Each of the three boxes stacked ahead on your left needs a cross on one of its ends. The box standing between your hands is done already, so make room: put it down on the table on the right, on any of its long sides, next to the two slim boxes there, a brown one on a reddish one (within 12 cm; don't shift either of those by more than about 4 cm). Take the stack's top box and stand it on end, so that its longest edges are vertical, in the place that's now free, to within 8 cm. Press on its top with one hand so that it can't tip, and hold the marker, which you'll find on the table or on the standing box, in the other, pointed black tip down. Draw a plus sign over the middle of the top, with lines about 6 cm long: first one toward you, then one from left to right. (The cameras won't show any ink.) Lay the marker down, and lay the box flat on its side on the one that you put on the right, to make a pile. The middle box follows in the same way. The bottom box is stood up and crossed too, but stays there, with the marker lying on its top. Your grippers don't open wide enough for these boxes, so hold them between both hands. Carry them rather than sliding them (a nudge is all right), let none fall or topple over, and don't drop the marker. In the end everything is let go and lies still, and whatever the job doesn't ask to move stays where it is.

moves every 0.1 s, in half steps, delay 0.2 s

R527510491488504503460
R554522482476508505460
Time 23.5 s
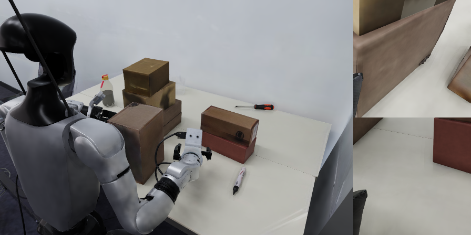C531 R514629423511529595599504487082e482616343 L448624452595531503511476404082e379614415

R560524479474510505472
R563524473473514509491
R567524468471514509500
R557518473475512507500
R557518469473514509500
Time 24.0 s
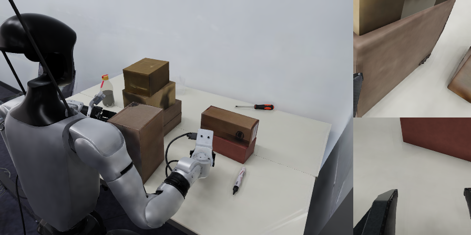C531 R526633419516545588598504480040e488613345 L448624452595531503511476404082e379614415

R562518465469516510500
R573518453463520510500
R567520450463522512500
R546516460473516509500
R538510463477514507500
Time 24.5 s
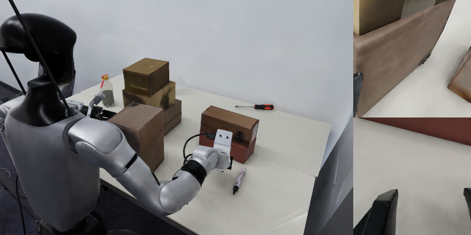C531 R539636412522565573595504468040e496606349 L448624452595531503511476404082e379614415

R534506466478514505500
R538502465478514505500
R529502472482512504500
R525502473486510504500
R520500478488510501500
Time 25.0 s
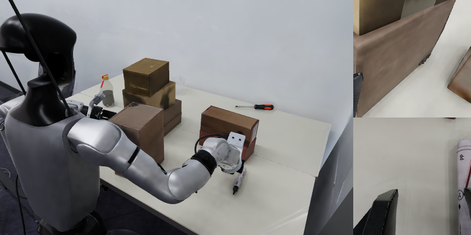C531 R545638406524576561591503459040e500601352 L448624452595531503511476404082e379614415

R522496477488510499500
R520494480488508499500
R522494479490508499500
R520494482490508501500
R518494482492508501500
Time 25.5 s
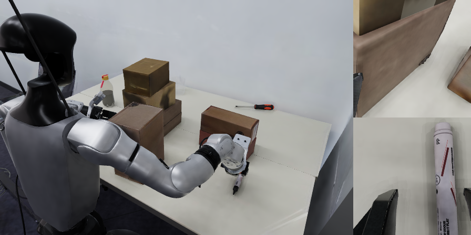C531 R548639402526581553589502455040e502598354 L448624452595531503511476404082e379614415

R514494484494506499500
R511494489
R509492495
R507492495
R509492495
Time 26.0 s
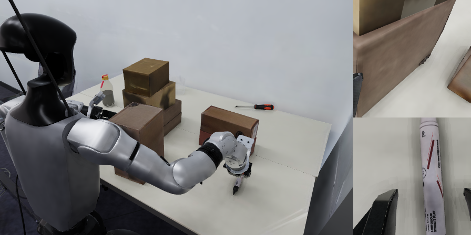C531 R549639401526583550588501453040e503597355 L448624452595531503511476404082e379614415

R507492495
R508494497
R506496497
R504496500
hold
hold
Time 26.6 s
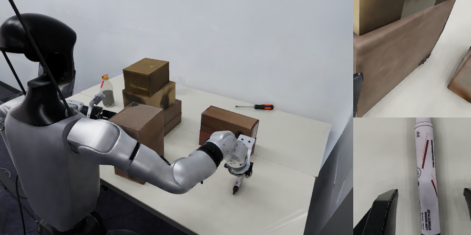C531 R550638400527583549588500452040e503597354 L448624452595531503511476404082e379614415

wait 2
R500506500
R498512500500496500500
R498516500
R494522499498494502500
R494526499
R492528501
R492524503
